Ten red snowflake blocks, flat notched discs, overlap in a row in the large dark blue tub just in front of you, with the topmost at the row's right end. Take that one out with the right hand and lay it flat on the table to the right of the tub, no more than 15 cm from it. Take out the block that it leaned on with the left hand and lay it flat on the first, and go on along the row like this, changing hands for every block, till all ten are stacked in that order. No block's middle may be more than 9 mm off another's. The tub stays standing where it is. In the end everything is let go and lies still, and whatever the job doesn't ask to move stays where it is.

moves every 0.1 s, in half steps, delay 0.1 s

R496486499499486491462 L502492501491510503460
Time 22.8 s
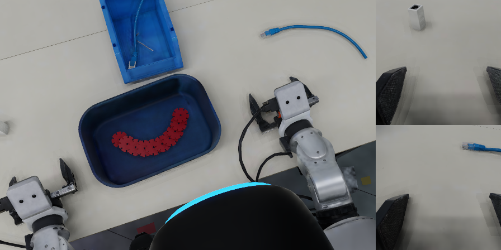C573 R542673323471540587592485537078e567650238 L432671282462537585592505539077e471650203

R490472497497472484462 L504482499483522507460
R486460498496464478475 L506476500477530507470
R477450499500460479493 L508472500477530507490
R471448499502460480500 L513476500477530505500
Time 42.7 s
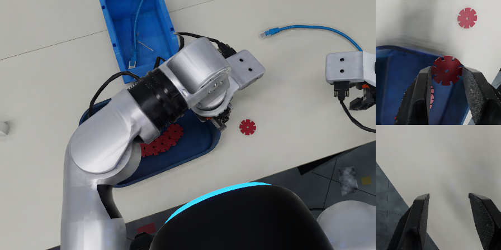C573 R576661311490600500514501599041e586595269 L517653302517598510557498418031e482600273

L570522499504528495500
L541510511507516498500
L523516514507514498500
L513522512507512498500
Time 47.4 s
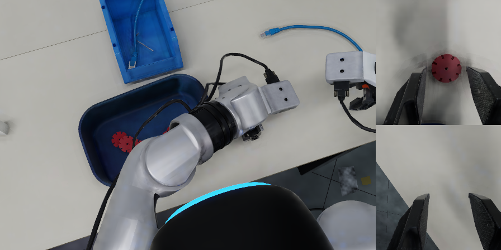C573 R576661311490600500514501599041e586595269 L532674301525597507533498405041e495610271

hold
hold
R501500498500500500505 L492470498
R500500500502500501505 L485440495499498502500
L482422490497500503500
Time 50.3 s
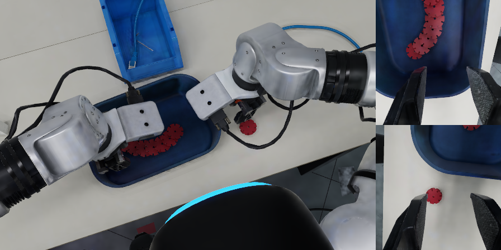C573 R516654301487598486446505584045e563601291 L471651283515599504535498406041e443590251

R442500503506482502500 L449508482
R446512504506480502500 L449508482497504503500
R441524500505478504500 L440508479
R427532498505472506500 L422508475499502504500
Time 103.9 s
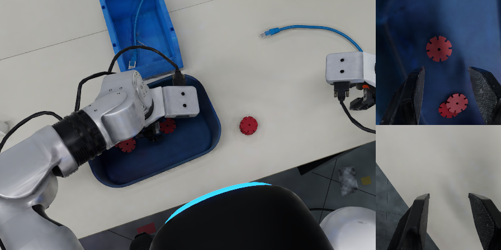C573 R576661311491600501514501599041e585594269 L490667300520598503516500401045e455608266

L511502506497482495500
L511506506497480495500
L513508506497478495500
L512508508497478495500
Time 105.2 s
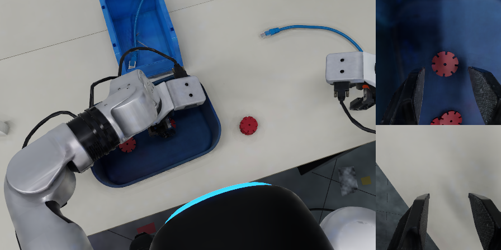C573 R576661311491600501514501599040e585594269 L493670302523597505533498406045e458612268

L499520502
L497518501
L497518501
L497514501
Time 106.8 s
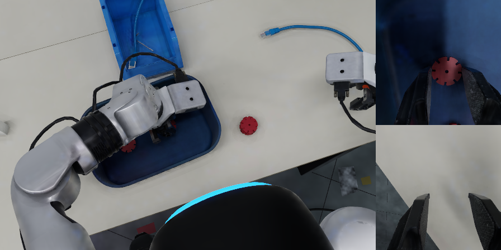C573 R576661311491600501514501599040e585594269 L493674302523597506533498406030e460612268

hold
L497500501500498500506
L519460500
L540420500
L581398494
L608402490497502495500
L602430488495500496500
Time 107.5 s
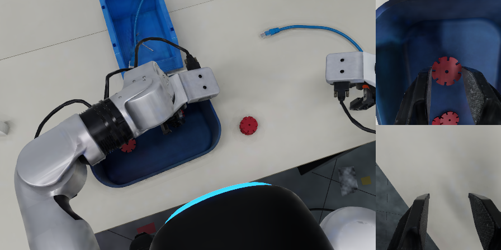C573 R576661311491600501514501599040e585594269 L503661303521597508532501405030e466608271

L587450492495498496500
L580462494495498496500
L558472495
L558492495
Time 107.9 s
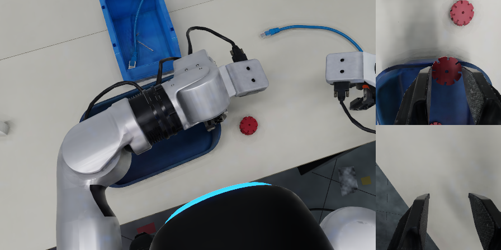C573 R576661311491600501514501599040e585594269 L517654302521597507532500405030e479604273

L566508496
L580514498
L553506506
L527520506
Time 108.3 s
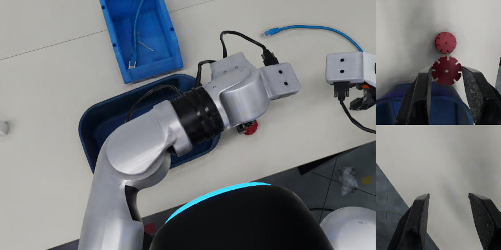C573 R576661311491600501514501599040e585594269 L529656301522597505532498405030e489605272

L513532506
L515540500
L510534501
L508528500
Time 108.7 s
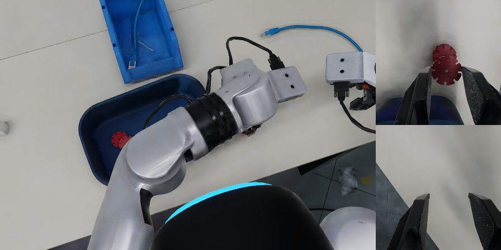C573 R576661311491600501514501599040e585594269 L531662302523597505533497406030e493608271

L508522500
L508518500
L506516500
L504512499
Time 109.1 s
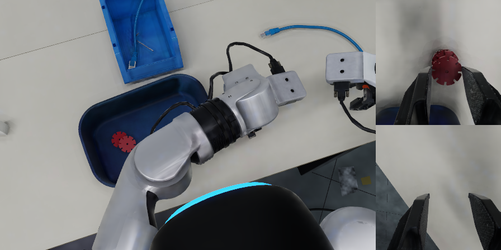C573 R576661311491600501514501599040e585594269 L532666302523597506534498406030e495610271

L503512499
L503512499
L503514499
L503508499
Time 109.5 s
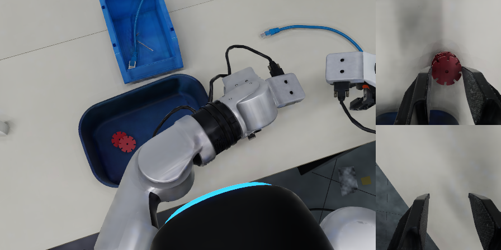C573 R576661311491600501514501599040e585594269 L532668302523597506534498406030e495612270

L503504497
hold
L501500496
L501500496
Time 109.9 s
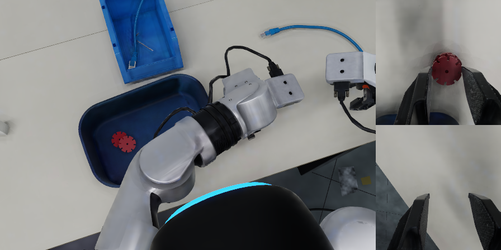C573 R576661311491600501514501599040e585594269 L532669302523597506534498406030e496612270

L503500497
hold
hold
hold
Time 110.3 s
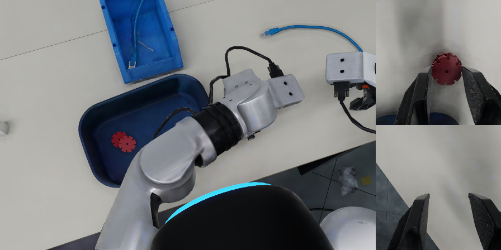C573 R576661311491600501514501599040e585594269 L532669302523597506533498406030e496612270

L500500500500500500514
L500502500500500500511
L500502500500500500506
hold
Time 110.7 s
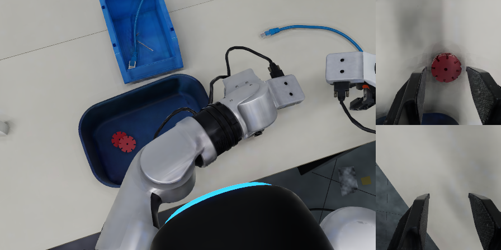C573 R576661311491600501514501599040e585594269 L532669302523597506533498406041e494611270

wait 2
R500500500500500500505 L487476494
R500500500500500500505 L476448490
L469428486499500502500
R475486494 L462436475
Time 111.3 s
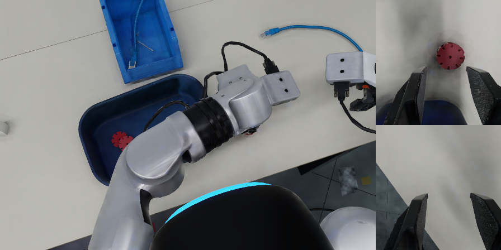C573 R576661311491600501514501599044e585593269 L528662302521597507533500406041e489609272

R449472490499498502500 L446450471496500501500
R428460488501496503500 L434456469
R450472491 L462470475
R449478488500496500500 L460478475
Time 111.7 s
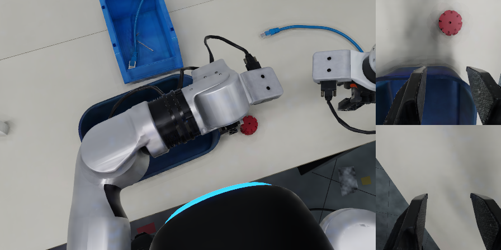C573 R567656310490599501512500599044e585593269 L517655299519598507534500406041e478605273

R437480488 L448480473496502499500
R420476488501496503500 L429476472e424472487
R442484490 L457482478e451468489
R444488491501498503500 L458488472496502499500
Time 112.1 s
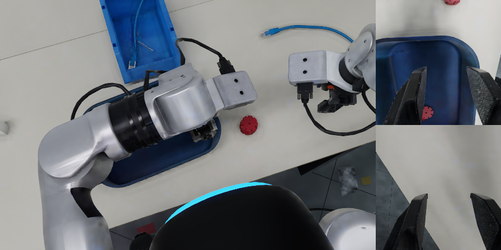C573 R557653307489599500511502599044e583592272 L506652296518598507535500406041e468603272

R434488490501496503500 L451490470
R418486489501494503500 L427486471500500500500
R442490490 L453490477
R444492491502498501500 L457492476496504499500e456468472
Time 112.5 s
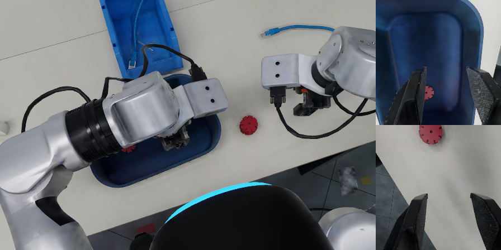C573 R546652305488599498508503600044e579591277 L496651292517598507535501406041e458599267

R436494490 L447494475e451464462
R418494487503494503500 L425494470496500501500
R445494489 L458498474
R444496491e468512530 L457496478
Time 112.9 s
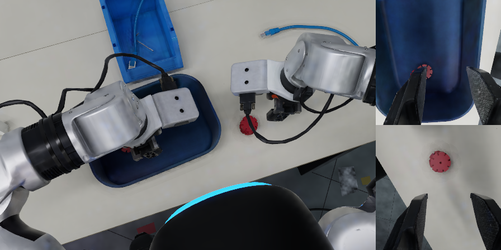C573 R534653303487599499506502600044e571592285 L485650286516599503533497406041e448594259

R437498493502498501500e456516534 L445496483
R418498489 L424494480504500501500
R446492498 L454498488
R447498494503500503500 L452498485
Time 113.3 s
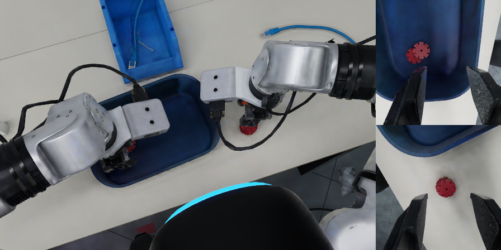C573 R523654301488599499504502600044e562594290 L474650283516599503533498406041e442593251

R439502495503498503500 L442498484
R418506487501496504500 L422498480501500503500
R447500494e455490511 L452500487
R447502494e454488507 L450502486
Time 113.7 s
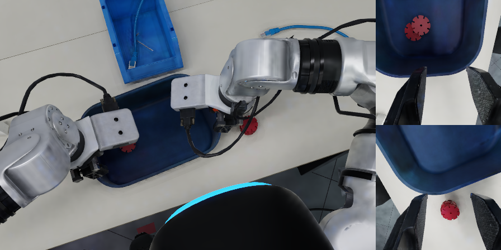C573 R512655299486599499502501600044e553596293 L464650280515599503533498406041e437592242

R440506496503506503500 L440502483
R421512490501506503500 L421504479
R447504496501506503500 L449502488
R445506495501510503500 L447504488501502503500
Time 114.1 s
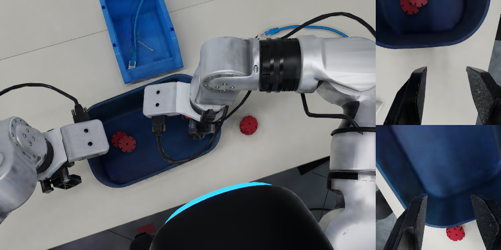C573 R501658297486599499504502600044e543597294 L453651276515599503533498406041e435592234

R438508497503514503500 L438504485
R419512489503516505500 L419506479501498504500
R448504498503512503500 L445502489
R448508500503516503500 L445502487
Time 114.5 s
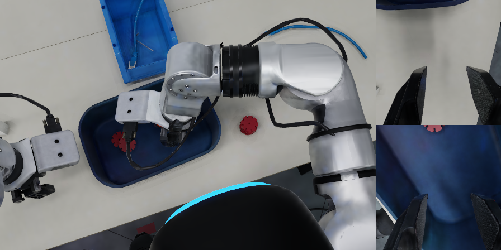C573 R491661295485599499511502599044e534601293 L443652273513599502533498406041e434593229

R439514500503522503500 L436504484
R425518491501524504500 L421506477
R448506500501520503500 L443504486501500503500
R458508506505518504500 L470500495
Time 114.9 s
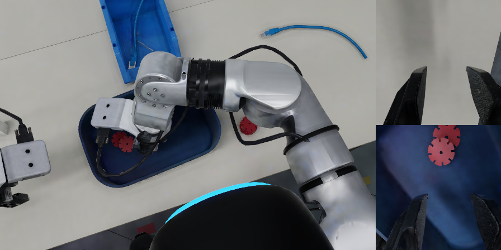C573 R481666293485599502524501597044e524608290 L433654270512599502532498405041e434594226

R465516504503518503500 L491498501
R463520499503516503500 L496496501
R470514503503514503500e471524478 L497496501
R475512505504510501500e477524480 L497496501
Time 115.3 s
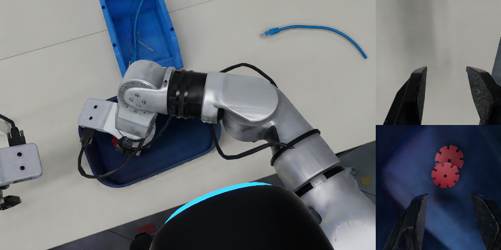C573 R475670292484599503533503594044e519611287 L432654270512599502532498405041e434594225

R481508507504508501500 L497498503
R484502510506506500500 L497498503
R486504504 L497498501
R489506501
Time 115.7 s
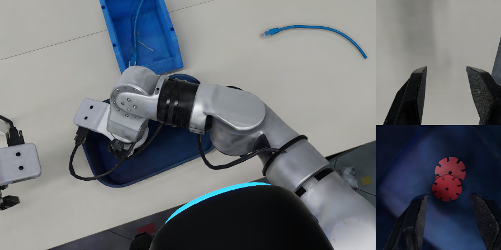C573 R473672292485599504537502593044e517614284 L432654270512599502533498405041e434594225

R494508505
R496506507
R497504503
R497500503e499508497
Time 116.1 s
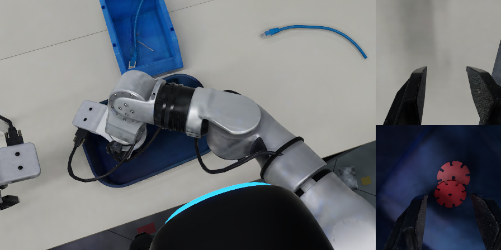C573 R473674293485599505538501593044e516615283 L432653270512599503533499406041e434594225

R497496503
R497494503
R497496501
R498496499
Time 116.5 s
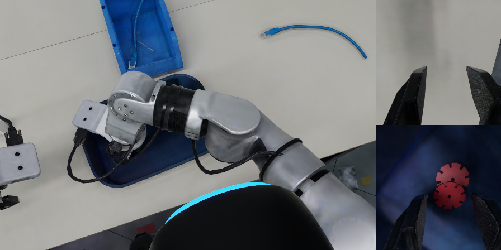C573 R472674293485599505538501593044e516615283 L432653270512599503533499406041e434594225

R497496501
R498496499
hold
R497496501
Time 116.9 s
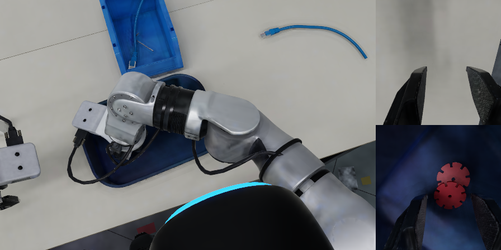C573 R472674292485599505537501593044e516615283 L432653270512599503533499406041e434594225

hold
hold
hold
hold
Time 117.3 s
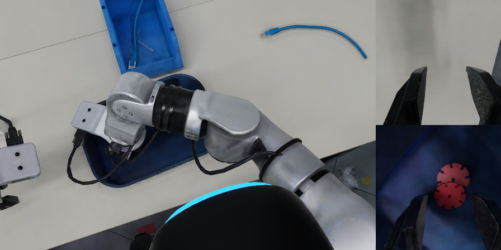C573 R472674293485599506536500593044e516615283 L432653270512599503533499406041e434594225

R500500500499502502481
R499502502499502502481
R497502501499502502488
R499504497
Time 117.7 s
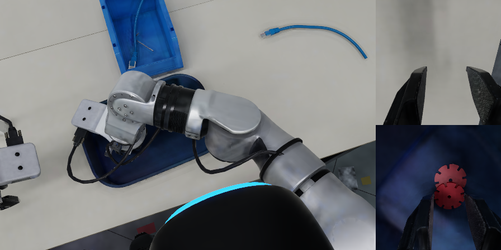C573 R472674293484599506537500593030e516615283 L432653270512599502533499406041e434594225

hold
hold
R502504501501500498506
hold
hold
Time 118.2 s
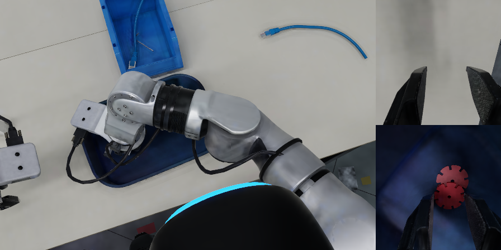C573 R472674293484599506537500593030e516615283 L432653270512599502533499406041e434594225

hold
hold
R527472502499488497500
R553440506499476496500
R570430503497470495500
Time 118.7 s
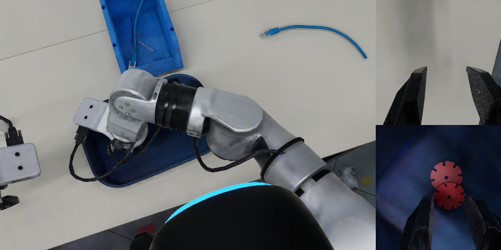C573 R477670296486599507534498594030e519614286 L432653270512599502533499406041e434594225

R565440493497468497500
R558452495496472499500
R562458496496472499500
R567462500497472497500
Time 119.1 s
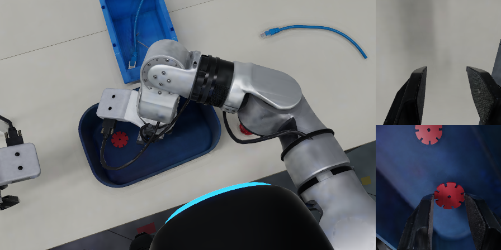C573 R489662297488599504519498598030e530610292 L432653270512599503533499406041e434594225

R565466499497474497500
R566470502499474496500
R572472506501474496500
R568474509503474499500
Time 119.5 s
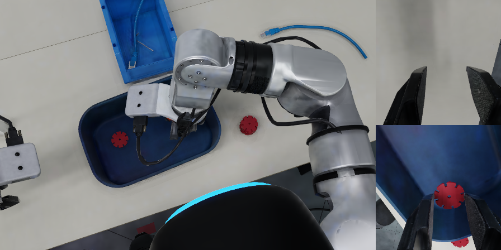C573 R502657297491600499505501600030e542603294 L432653270512599503533499406041e434594225

R568480511503474499500
R569484513503474499500
R567486515504476499500e569450480
R567502513503474499500e567460475
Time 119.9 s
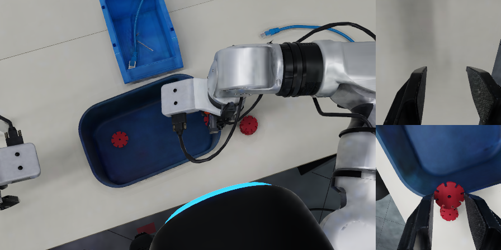C573 R517654300493600499490500599030e556597292 L432653270512599503533499406041e434594225

R567516508501472498500
R567524508501474496500
R543530509503476499500
R524534510503480499500
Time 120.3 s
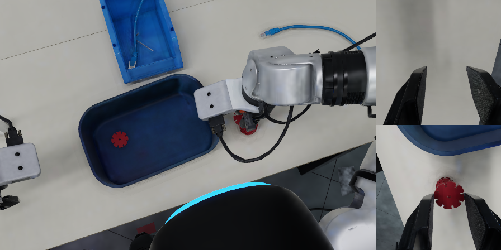C573 R528659301495600497476501597030e565594289 L432653270512599503533499406041e434594225

R512534508503484499500
R510528507503488499500
R508522509502492501500
R508518509502494501500
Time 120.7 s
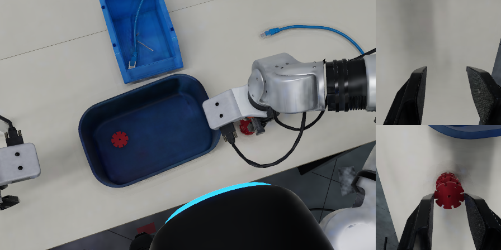C573 R530665300497600496468503595030e566596289 L432653270512599503533499406041e434594225

R505514510504496501500
R505508510
R501508509
R500510508
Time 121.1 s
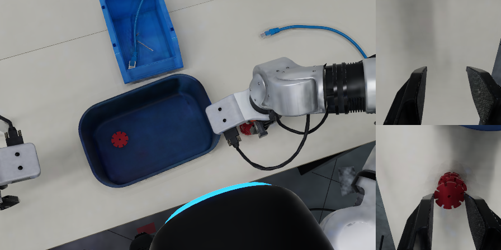C573 R531667300497600496467503594030e567597289 L432653270512599503533499406041e434594225

R498512508
R497506510
R497500510
R497498510
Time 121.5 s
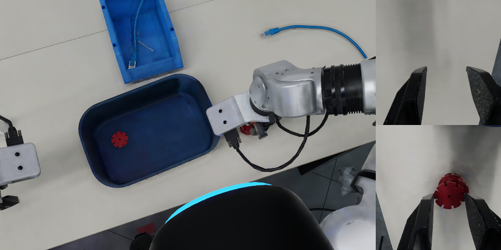C573 R531668300497600496467503594030e567598289 L432653270512599503533499406041e434594225

R498498508
R498498508
R496498507
R496498505
R496498505
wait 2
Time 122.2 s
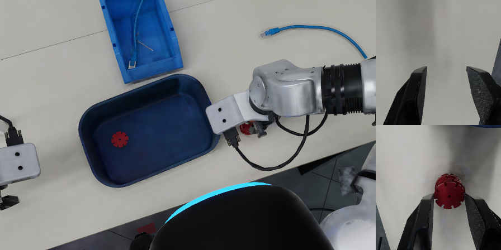C573 R531668301496600498467501594030e567598289 L432653270512599503533499406041e434594225

hold
hold
R500502500498498499514
R500504500498498499511
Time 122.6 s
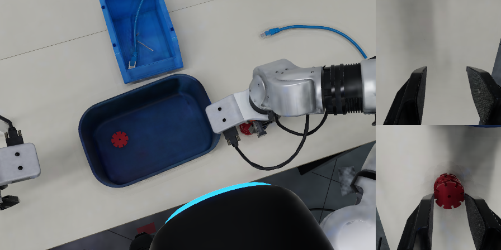C573 R531668302496600498467501594037e567598289 L432653270512599503533499406041e434594225

R501504498500498500506
R503504497
hold
hold
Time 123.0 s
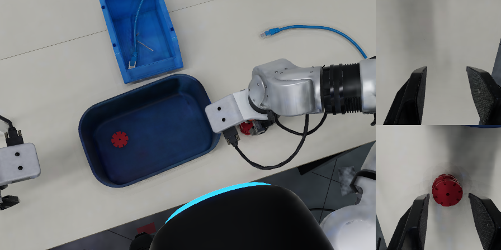C573 R531669302496600498467501594041e568598289 L432653270512599503533499406041e434594226

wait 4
R520488504499508502500 L524494518501500498505
R539476508499514502500 L550488535501500496505
R553466510499520502500 L569484547502498494500
R532476506499510502500 L551488533
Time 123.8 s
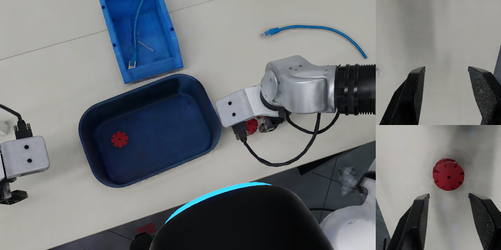C573 R537666303496600499475500597041e571597286 L438652274513599502532498405045e434594229

R538484506499510502500 L548492534501498496500
R548488509499512504500 L554494540503498497500
R563486513499518504500 L570496551504500495500
R541492511499512502500 L548496534
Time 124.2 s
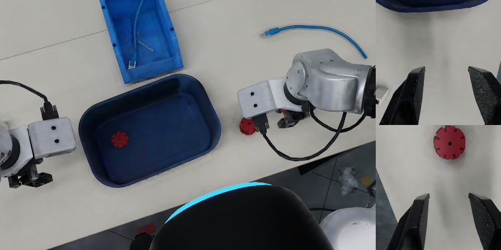C573 R546663304494600499483500599041e577595280 L448652280515599503532498405045e435594236

R543494509499512502500 L548502534501498496500
R551496510499516502500 L554508540503498497500
R569494515499520502500 L570514551504500495500
R545498510497512501500 L543506537503498497500
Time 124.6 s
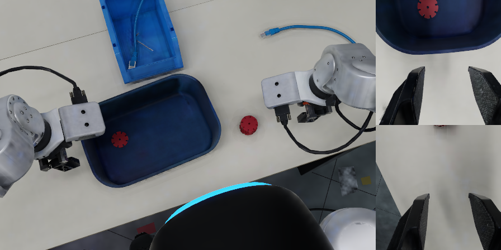C573 R555662306493600499493500600041e582594275 L458654287518598503531497405045e437595244

R547498511497514501500 L537520530503496497500
R555498511499516502500 L538536533503496497500e513534538
R570496516499520502500 L551548539504498495500e521544546
R549496511499514502500 L533526534505500497500
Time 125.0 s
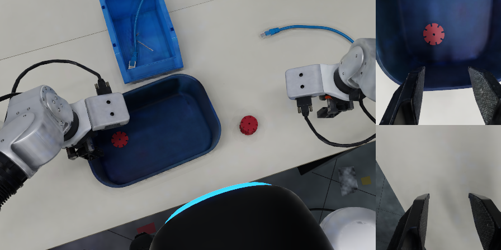C573 R564661308492600500502500600041e584594271 L466661291522598501532494406045e440599251

R541498511499512502500 L514524528508500500500
R539498508499512502500 L505532518506500500500
R541500509499514502500 L510540516
R536500507499512502500 L507532517506502500500
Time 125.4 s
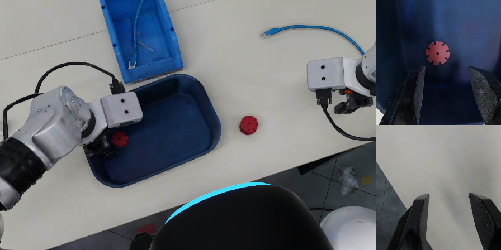C573 R572661310491600501509500600041e585594269 L469668293523597503533495406045e442605254

R528500505497510501500 L506524514506502500500
R524498503497508501500 L503518511
R520500502499508502500 L503514509
R516500501499506504500 L503514509
